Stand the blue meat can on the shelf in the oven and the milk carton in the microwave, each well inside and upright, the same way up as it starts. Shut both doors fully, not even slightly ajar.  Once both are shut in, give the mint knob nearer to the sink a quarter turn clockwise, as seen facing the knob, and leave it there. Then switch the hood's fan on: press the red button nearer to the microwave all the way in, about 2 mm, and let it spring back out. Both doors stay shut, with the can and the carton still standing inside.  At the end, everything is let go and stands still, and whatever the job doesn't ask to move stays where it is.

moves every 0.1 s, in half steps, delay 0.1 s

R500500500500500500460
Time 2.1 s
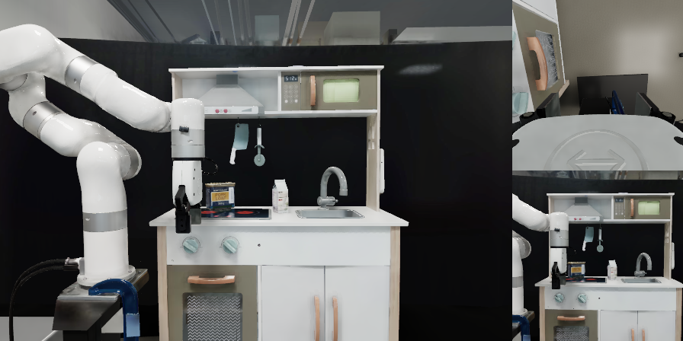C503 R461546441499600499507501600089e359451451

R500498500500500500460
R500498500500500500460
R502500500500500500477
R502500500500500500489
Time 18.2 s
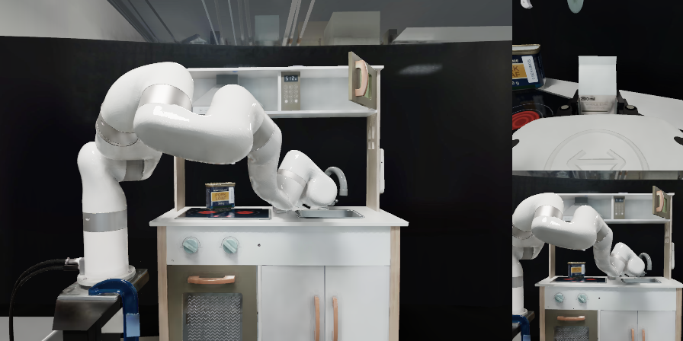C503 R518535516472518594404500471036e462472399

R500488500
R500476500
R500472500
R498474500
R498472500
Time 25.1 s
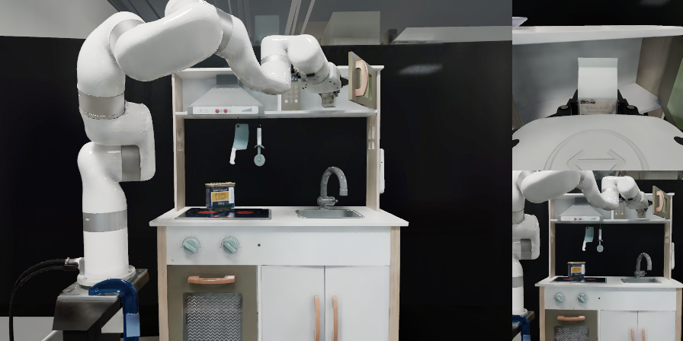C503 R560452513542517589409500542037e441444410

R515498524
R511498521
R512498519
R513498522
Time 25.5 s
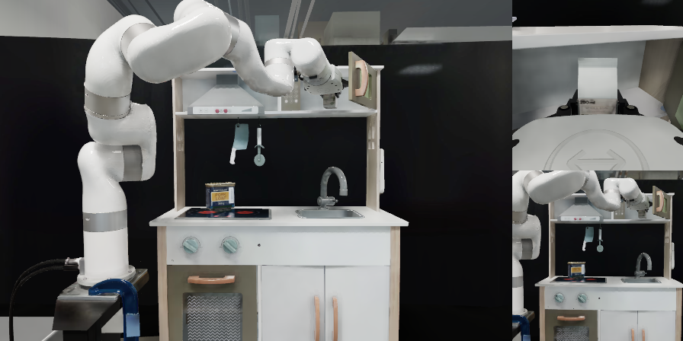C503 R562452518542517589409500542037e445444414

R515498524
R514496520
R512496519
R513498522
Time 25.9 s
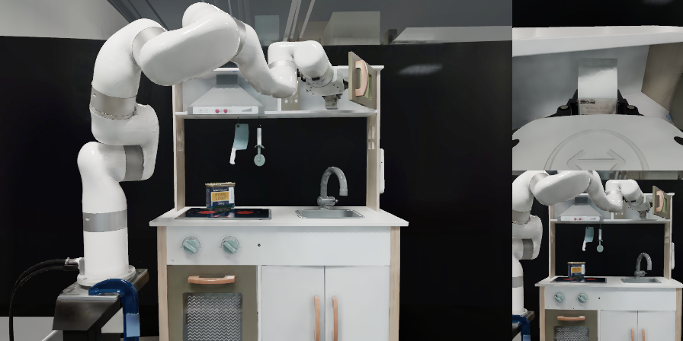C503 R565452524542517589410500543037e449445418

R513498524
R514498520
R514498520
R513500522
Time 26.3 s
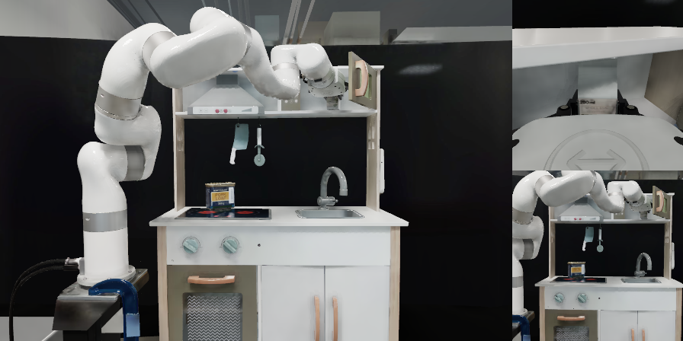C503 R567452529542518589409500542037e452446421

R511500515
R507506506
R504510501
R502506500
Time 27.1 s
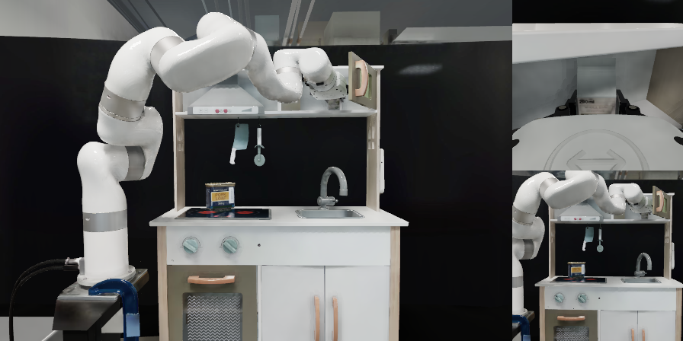C503 R569453531542517589410500543047e454447423

R500500500500500500505
hold
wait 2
R495498488
R489498479
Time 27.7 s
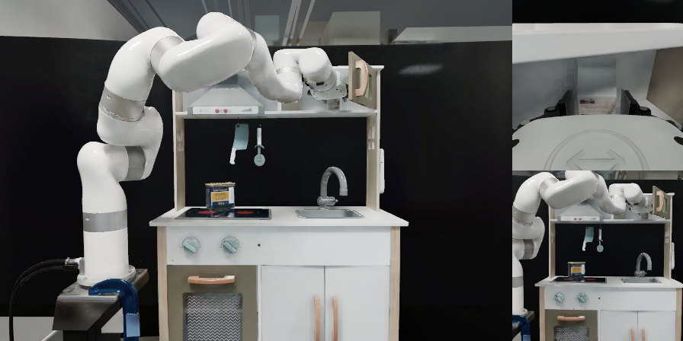C503 R568453531542517589410500543058e454447422

R490500481
R489500487
R487498484
R490498483
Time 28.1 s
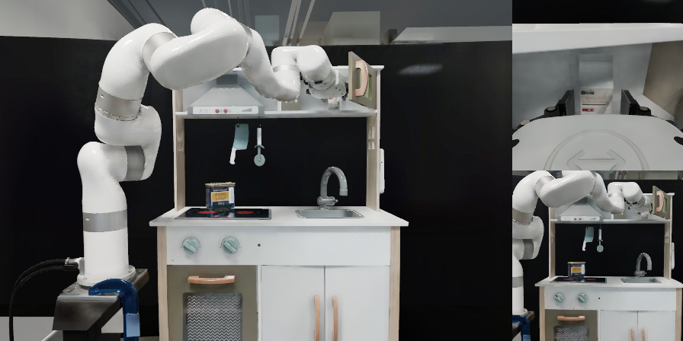C503 R567453527542517589410500543058e452446419

R492500492
R492494492
R489486485
R489482479
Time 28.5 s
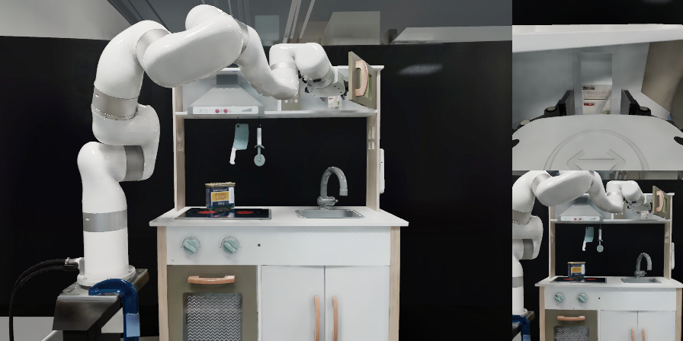C503 R565452523542517589410500543058e449445417

R488484481
R488486483500500500482
R488486483500500500482
R491490487500500500488
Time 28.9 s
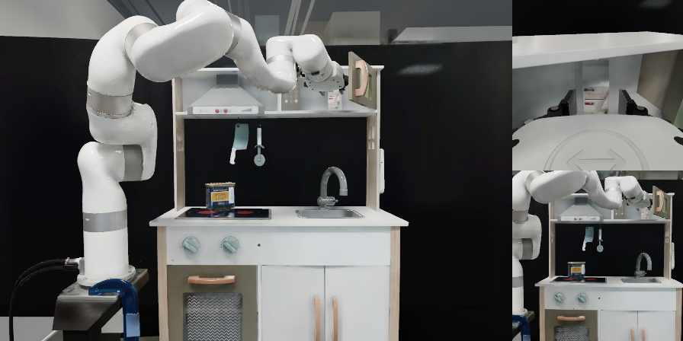C503 R563448518542517589410500543043e445444415

R495494495
hold
hold
hold
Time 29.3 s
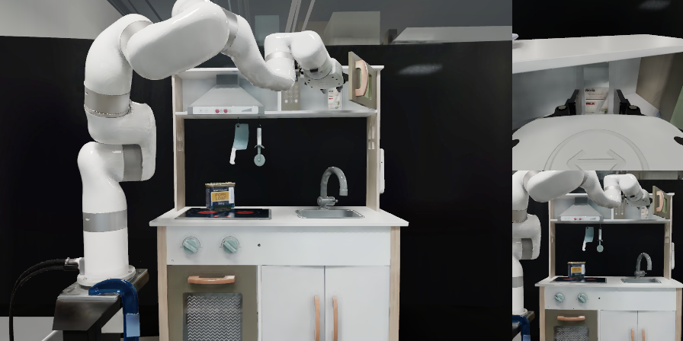C503 R562448518542517589410500543041e443443414

hold
R497500497e497500497
R488498483501496502500e490502483
R474492463505494503500e478506466
R463484443508494502500e463510450
R444476435508492502500e448512442
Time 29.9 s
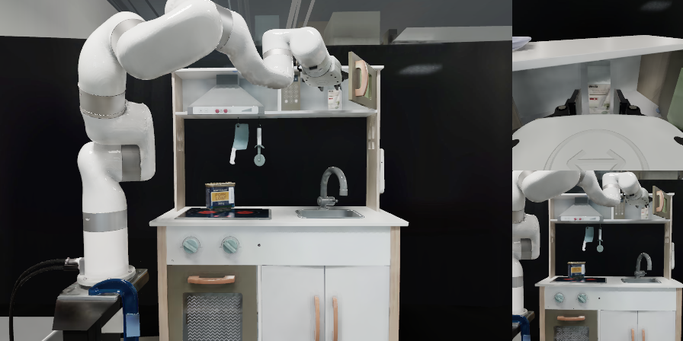C503 R557446510539515591408497540041e438444408

R430468433508492500500e434514440
R418462430507492496500e423514444
R409460436506492493500e413514452
R405460443502492492500e413516462
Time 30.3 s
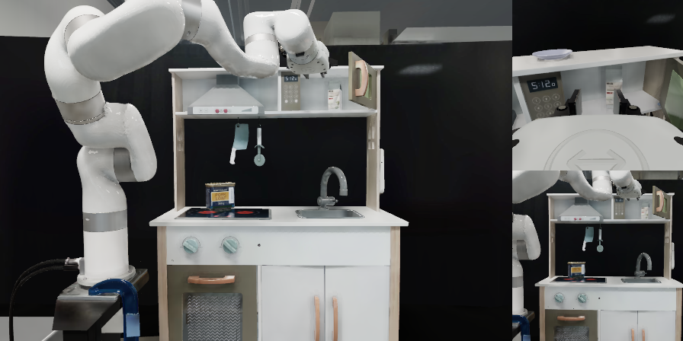C503 R541438495534510594406497534041e423447397

R408468455498494491500e414516472
R420474466498496491500e424514483
R437484478498496493500e442510492
R464492489e466506496
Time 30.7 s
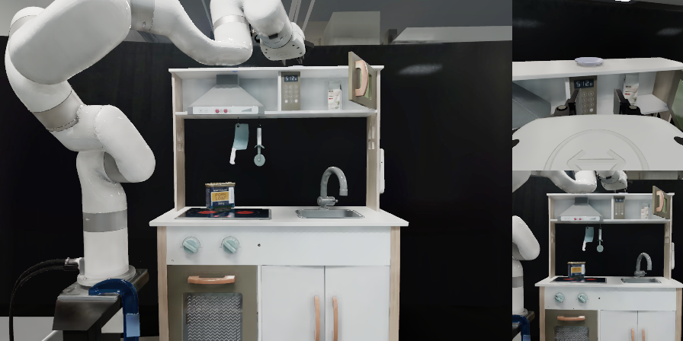C503 R524432486531509595405503531041e408449393

R486498497e488502499
R496500501
hold
hold
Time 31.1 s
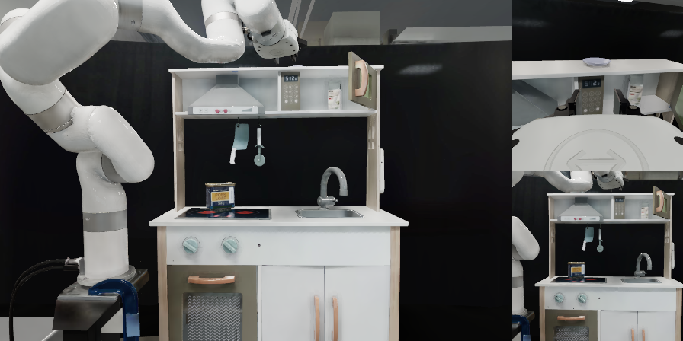C503 R522432486531509595405504530041e405450392

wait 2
R503494497e504500499
R510480486505496497500e516504494
R522460470514492495500e532512485
R537446451519492497500e548518479
R551442436524490496500e563524479
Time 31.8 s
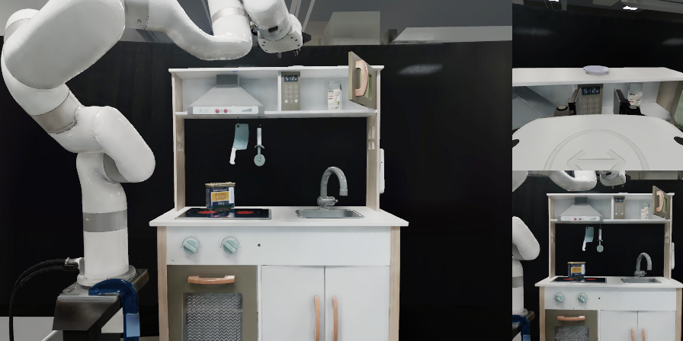C503 R524427483526503597403504526041e411452391

R566450424526490496500e577530480
R582470417525490498500e588534485
R594492418523490498500e598538494
R605516425521492499500e604542503
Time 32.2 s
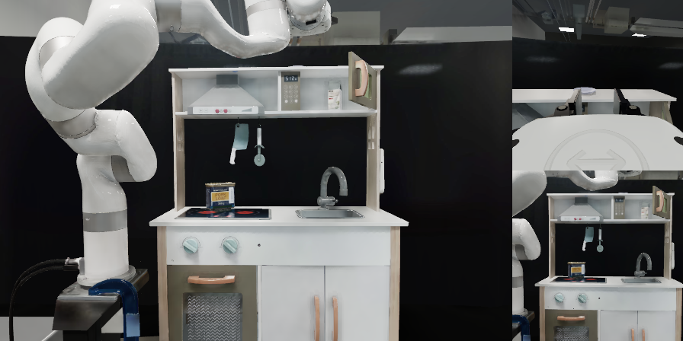C503 R538419470515486598401503516041e427458387

R609542436516492500500e606544514
R609566453512494503500e603544526
R602580470507494504500e597544534
R588588485501494502500e589542541
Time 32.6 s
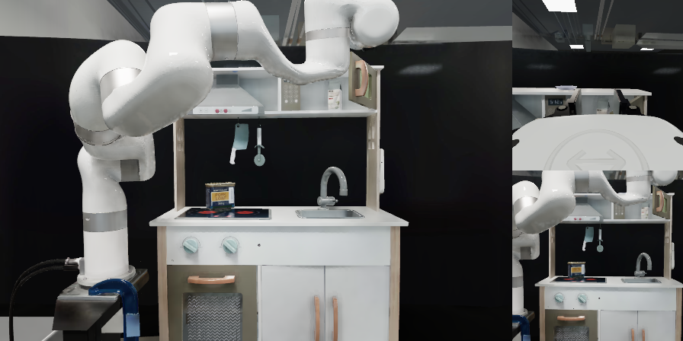C503 R560432461506475597400500506041e451468392

R575590496498496501500e576540544
R558582508496496501500e562534542
R542570513496496501500e548528539
R528552511496498499500e534520529
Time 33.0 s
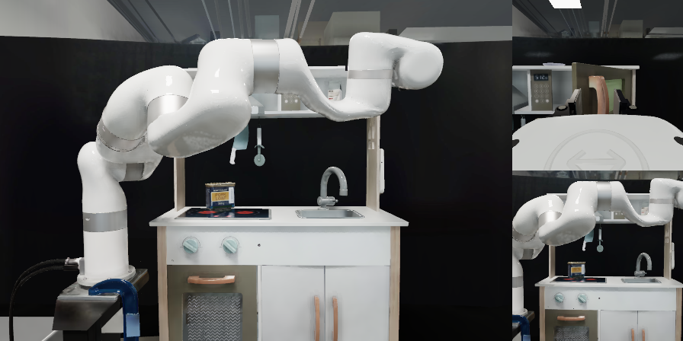C503 R571448463501477597400500501041e464475400

R517530506496500499500e520512517
R508512500e508506508
hold
hold
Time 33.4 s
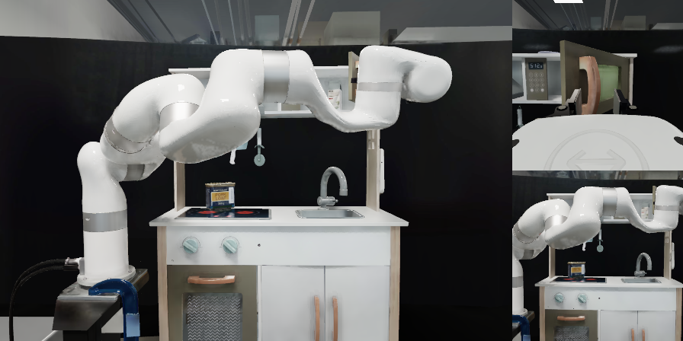C503 R574453464500479598400500501041e467477403

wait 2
R497498512
R494494523
R490492531
R492494531
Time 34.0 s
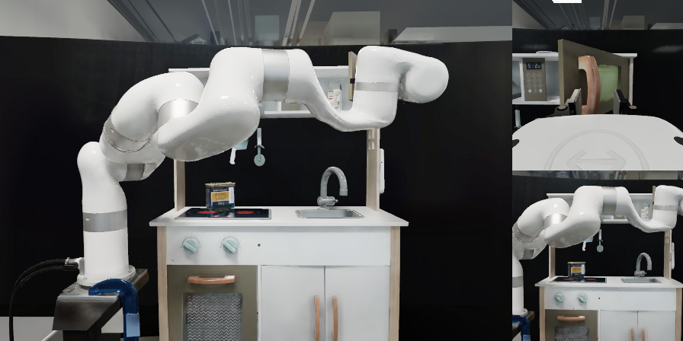C503 R574453467501479598400500501041e467476403

R487496526
R480498522498500500500
R476498523
R478498523498498501500
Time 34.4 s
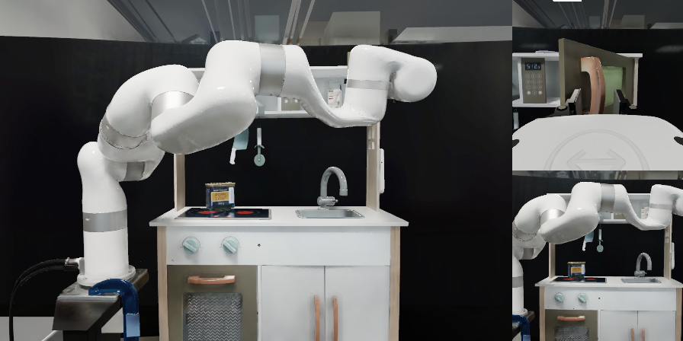C503 R571452472502479598400500502041e463472401

R478500521496500501500
R477500519
R472500520496500499500
R474502522
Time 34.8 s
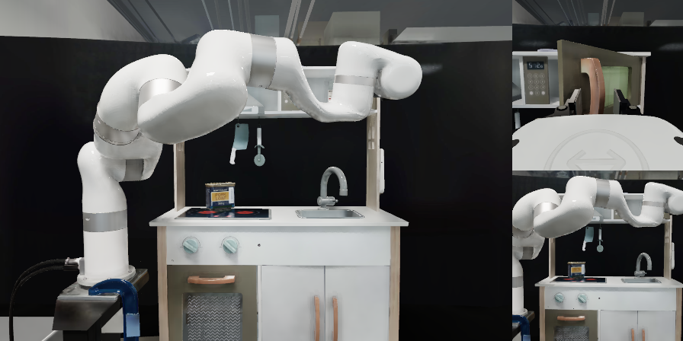C503 R567452475503481598400500503041e459468399

R476500523496500501500
R476500523
R473500524496500499500
R475502525496502501500
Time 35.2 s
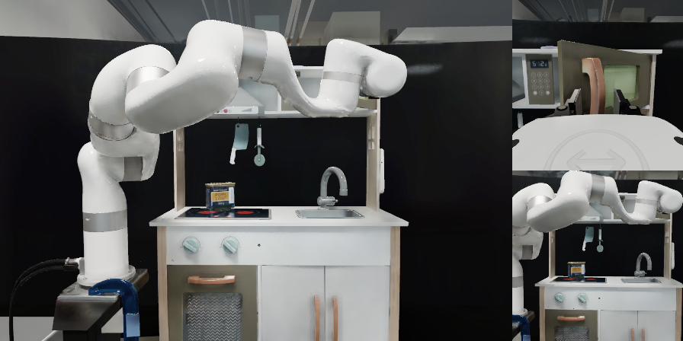C503 R562452479504484599400500504041e454464398

R477500525
R477502525496500499500
R477502525
R478500523496500501500
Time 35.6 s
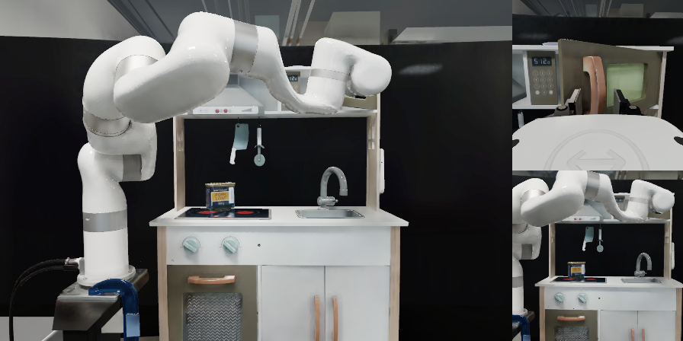C503 R558452483505486599400501505041e450460397

R479502526
R483500527496502499500
R483502529
R481500528496500501500
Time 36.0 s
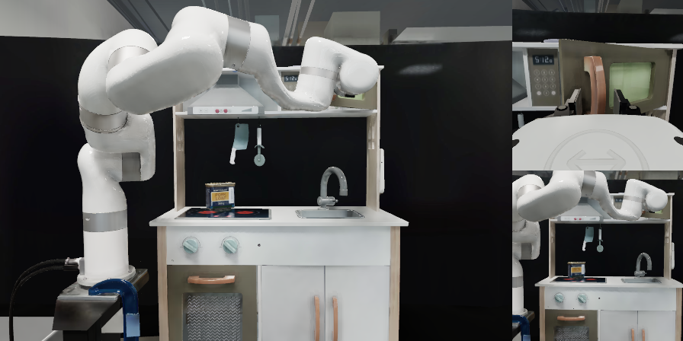C503 R555452488507488599400500507041e447457398

R481502526
R483500527496502499500
R485502529
R485500529498500501500
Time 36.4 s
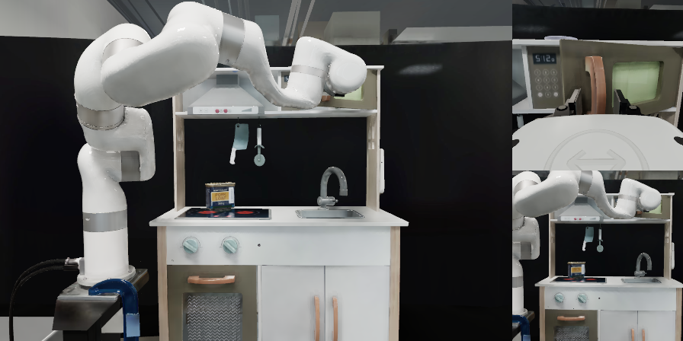C503 R552452494508491599400501508041e445454399

R487502528496500501500
R487500528
R486500530496502499500
R487502528
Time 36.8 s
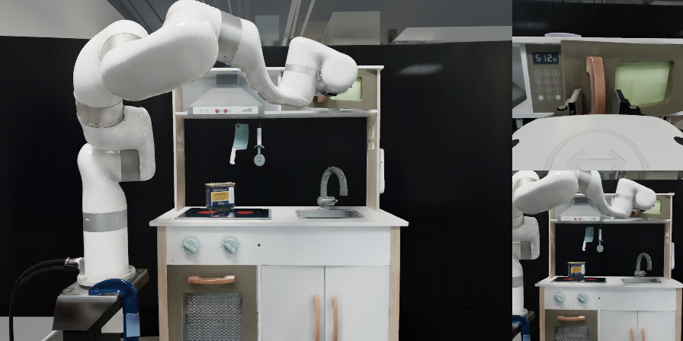C503 R550452499509493599400500509041e443452401

R486502530498500501500
R490502531496500501500
R490500531
R490500531498502501500
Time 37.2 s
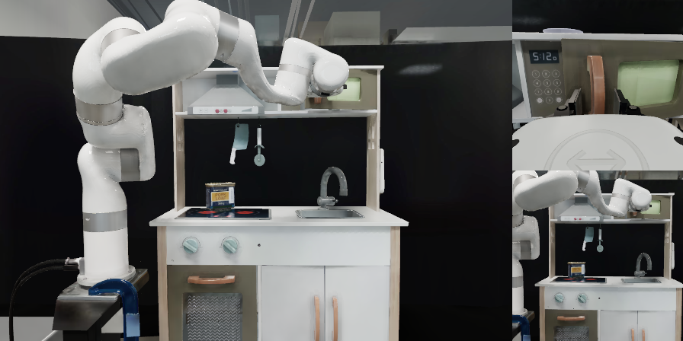C503 R548452505510495599401500510041e442450403

R493502529496502501500
R492500531
R495500530496500499500
R493500529
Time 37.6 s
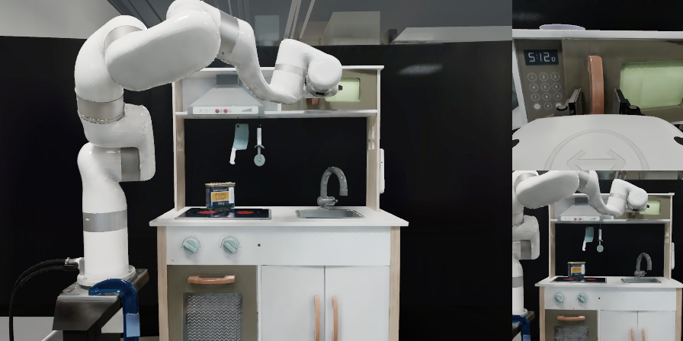C503 R547452510512498599401500512041e442448405

R493500519
R494500517498500501500
R498500518
R495500519
